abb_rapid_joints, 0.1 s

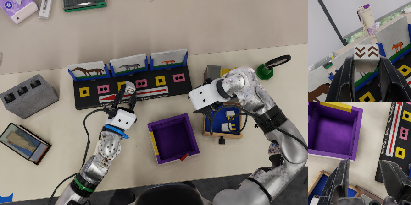R joints -69 -71 52 4 30 5 80, 287 -114 148, -6 59 -80, 94 31 15, 37. L joints -18 33 -27 -29 -11 22 14, 345 56 157, 91 -40 4, -36 -85 -38, 25. Camera 70 17 958, 28 -3 -96, -11 -99 0
T_ROB_R: MoveAbsJ [-69.5,-70.6,51.9,3.9,29.7,5.1,80.0], vmax, fine, tool0;
T_ROB_R: g_MoveTo 37.2;
T_ROB_L: MoveAbsJ [-17.9,33.5,-27.1,-29.4,-11.4,22.1,13.8], vmax, fine, tool0;
T_ROB_L: g_MoveTo 24.6;

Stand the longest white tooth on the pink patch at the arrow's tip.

T_ROB_R: MoveAbsJ [-67.3,-72.6,52.7,3.2,22.6,-6.4,80.0], vmax, fine, tool0;
T_ROB_L: MoveAbsJ [-18.0,30.5,-21.9,-32.7,-18.9,34.1,17.0], vmax, fine, tool0;
T_ROB_L: g_MoveTo 0.0;
